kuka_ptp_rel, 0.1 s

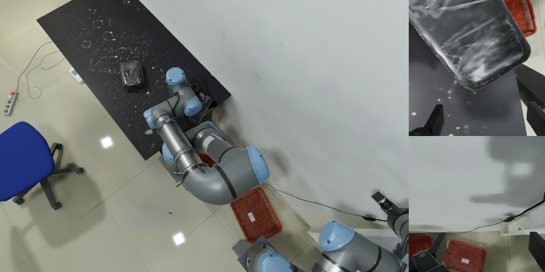R joints -72 -55 -111 -76 83 16, 382 -356 1141, 49 2 -87, 0 -100 -3, 88. L joints -10 -52 -149 -69 90 92, 162 485 813, 0 0 -100, -21 -98 0, 87. Camera -105 -21 1969, 22 26 -94, 77 -64 0

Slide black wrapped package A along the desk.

L: PTP_REL {A1 0.05, A2 -0.96, A3 -1.20, A4 2.09, A5 0.00, A6 0.05}
